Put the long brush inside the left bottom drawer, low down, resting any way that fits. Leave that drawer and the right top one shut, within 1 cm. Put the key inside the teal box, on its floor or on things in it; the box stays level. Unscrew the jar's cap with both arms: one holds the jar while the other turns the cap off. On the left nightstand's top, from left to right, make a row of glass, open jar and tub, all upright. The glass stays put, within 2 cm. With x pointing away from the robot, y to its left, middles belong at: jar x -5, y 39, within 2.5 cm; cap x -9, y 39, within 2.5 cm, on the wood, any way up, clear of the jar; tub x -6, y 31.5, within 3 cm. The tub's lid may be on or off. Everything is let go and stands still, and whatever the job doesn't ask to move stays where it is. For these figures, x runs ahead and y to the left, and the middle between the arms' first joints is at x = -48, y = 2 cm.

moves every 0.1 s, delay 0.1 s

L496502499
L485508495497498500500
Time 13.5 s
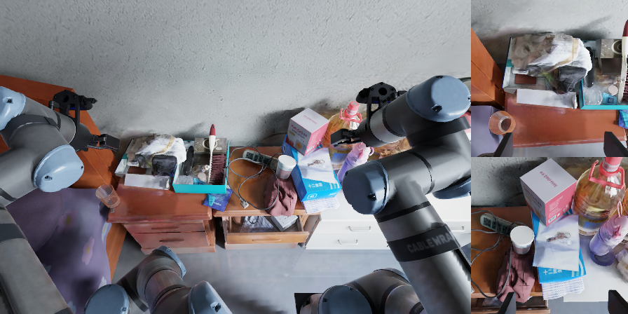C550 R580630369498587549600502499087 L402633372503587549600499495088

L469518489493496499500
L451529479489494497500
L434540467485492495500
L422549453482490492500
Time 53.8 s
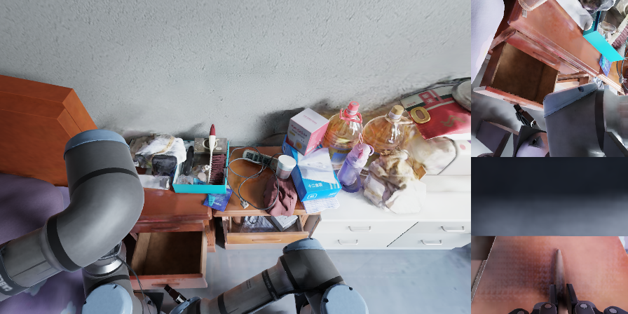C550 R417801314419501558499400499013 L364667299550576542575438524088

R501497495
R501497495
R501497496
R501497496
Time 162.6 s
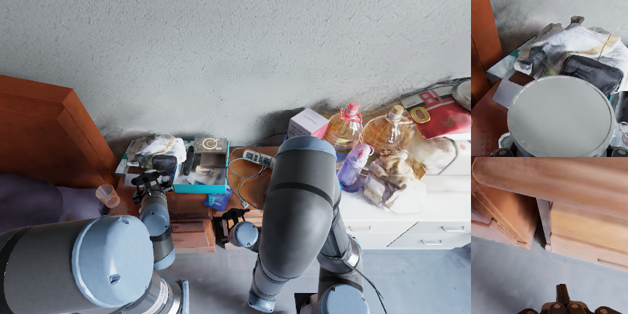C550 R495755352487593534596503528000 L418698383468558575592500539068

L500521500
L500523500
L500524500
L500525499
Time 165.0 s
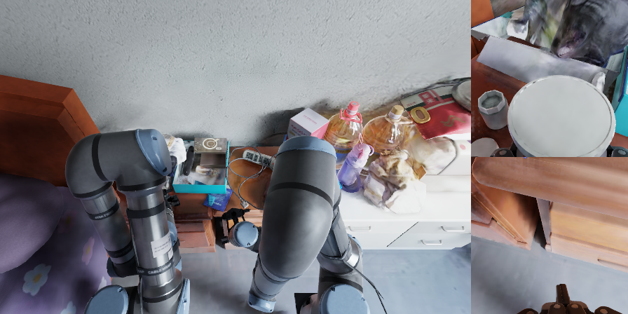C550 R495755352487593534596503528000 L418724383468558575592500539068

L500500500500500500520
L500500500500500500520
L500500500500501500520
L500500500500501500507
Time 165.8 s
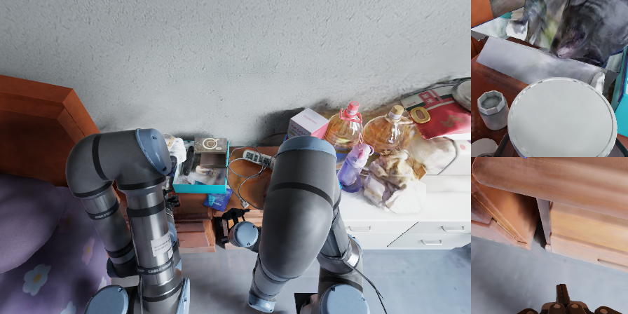C550 R495755352487593534596503528000 L418724383468557576592500538087

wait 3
L501497496499499499500
L503493491497498499500
L505490487496497498500
L505489486496497498500
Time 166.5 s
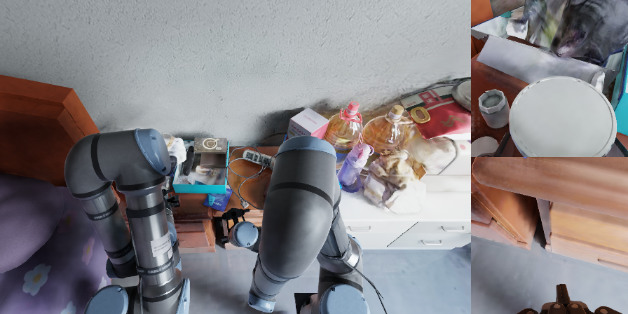C550 R495755352487593534596503528000 L418723382468558575592500539087

L506486486496497498500
L505484487495497498500
L505482487495497498500
L505480488494497498500
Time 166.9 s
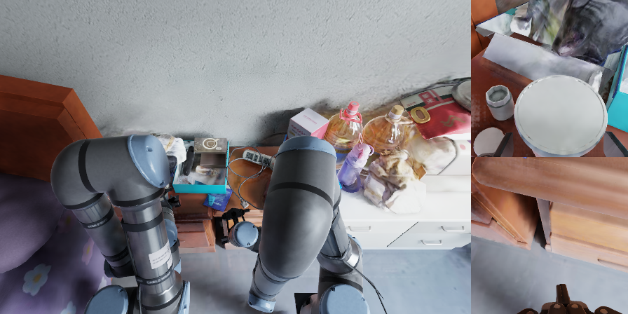C550 R495755352487593534596503528000 L420720379468561572591500541087

L505479488494497498500
L505480489495497498500
L505479491495497498500
L504478493495497497500
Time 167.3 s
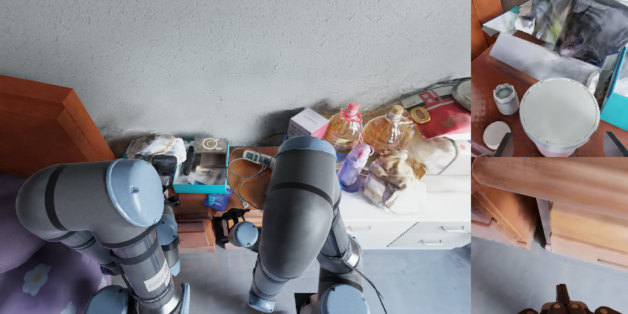C550 R495755352487593534596503528000 L421716376467566568590500543087

L504477494495497497500
L504476495495497497500
L504475495495497497500
L503479496496498498500
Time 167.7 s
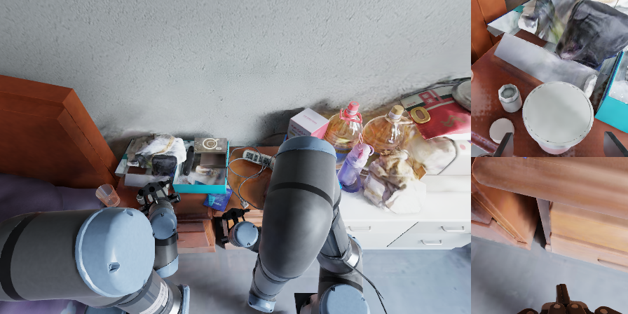C550 R495755352487593534596503528000 L422711375467569564589500545087

L503479497496498498500
L503478497495498498500
L503478497495498498500
L502482497496498498500
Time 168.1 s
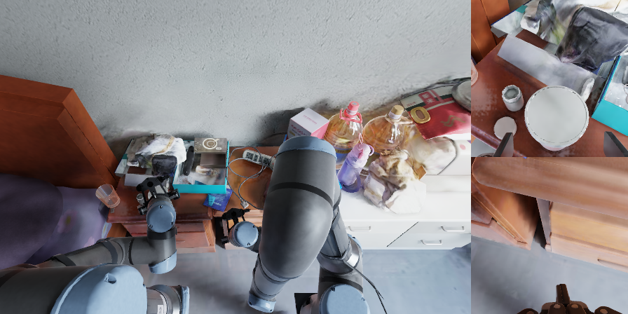C550 R495755352487593534596503528000 L423706374468572561588500547087

L501487498
L501492499
L501495500
L501497500
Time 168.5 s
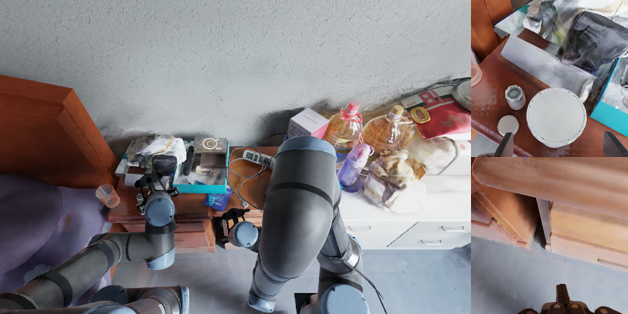C550 R495755352487593534596503528000 L423703373468575558588500548087

L501497500
L501498500
L500498500
L500498501
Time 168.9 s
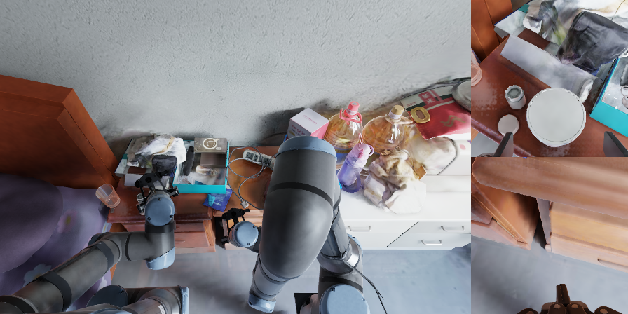C550 R495755352487593534596503528000 L423702373468575558588500548087

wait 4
R500500500500500500540
R500500500500500500540
R500500500500500500540
R500500500500500500540
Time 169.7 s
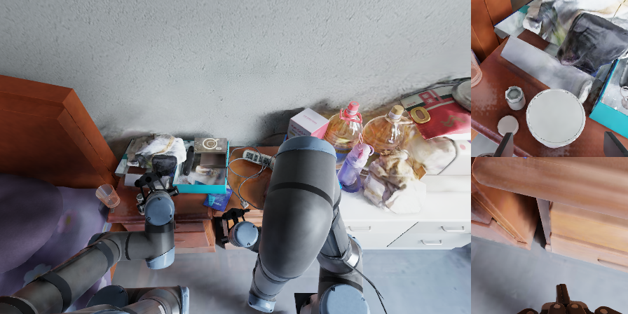C550 R495755352487593534596503528004 L423702373468575558588500548087

R500500500500500500540
R500500500500500500540
R500500500500500500540
R500500500500500500540
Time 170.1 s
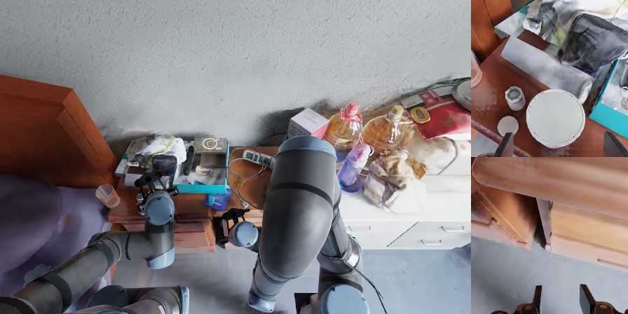C550 R495755352487593534596503528042 L423702373468575558588500548087

R500500500500500500540
R500500500500500500531
R500500500500500500516
R500500500500500500508
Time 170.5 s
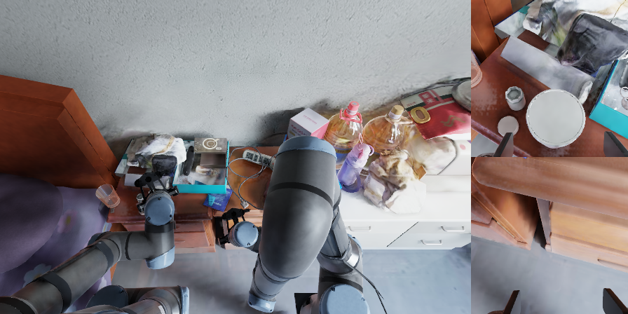C550 R495755352487593534596503528081 L423702373468575558588500548087

R500500500500500500505
hold
hold
hold
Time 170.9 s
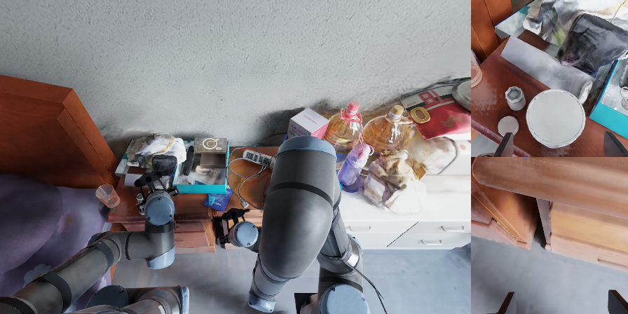C550 R495755352487593534596503528087 L423702373468575558588500548087

hold
hold
hold
hold
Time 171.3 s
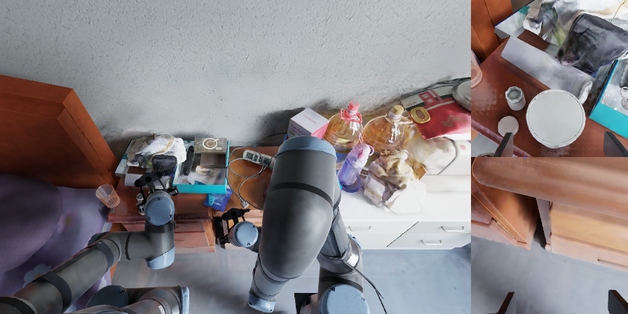C550 R495755352487593534596503528087 L423702373468575558588500548087

hold
hold
hold
hold
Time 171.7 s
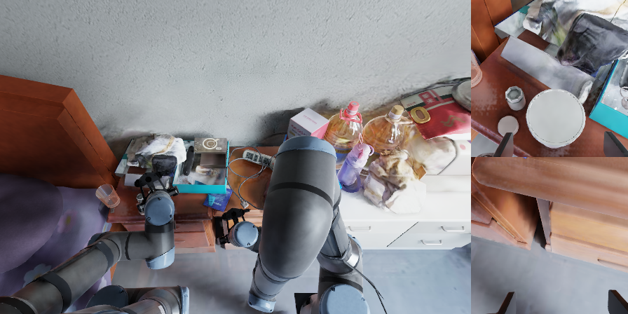C550 R495755352487593534596503528087 L423702373468575558588500548087

hold
hold
hold
hold
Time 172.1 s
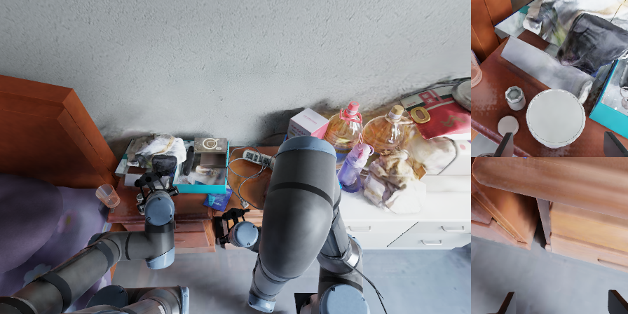C550 R495755352487593534596503528087 L423702373468575558588500548087

done
